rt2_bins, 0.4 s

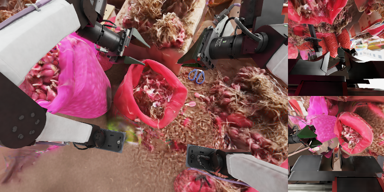R 301 -54 477, 30 69 -66, -6 -68 -73, 16. L 301 82 488, 7 -68 -73, 95 -17 25, 55. Camera 59 4 871, 26 13 -96, 17 -98 -8

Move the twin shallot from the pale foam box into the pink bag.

0 152 92 114 108 135 119 255 154 148 121 150 119 136 91
